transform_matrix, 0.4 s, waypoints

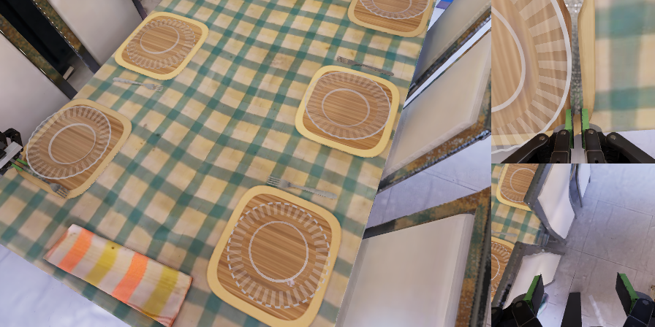R 352 -440 401, 48 1 -88, -1 -100 -2, 88. L 503 668 16, -1 -1 -100, -92 40 0, 11. Camera 240 2 665, 43 9 -90, 10 -99 -5
right matrix: 0.879 -0.008 0.477 0.352 -0.016 -1.000 0.012 -0.440 0.477 -0.018 -0.879 0.401; gripper: 0.088
left matrix: -0.401 -0.916 -0.006 0.503 -0.916 0.401 -0.006 0.668 0.008 0.004 -1.000 0.016; gripper: 0.011

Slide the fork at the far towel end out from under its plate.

left matrix: -0.404 -0.915 -0.003 0.476 -0.915 0.404 0.000 0.684 0.001 0.002 -1.000 0.029; gripper: 0.000
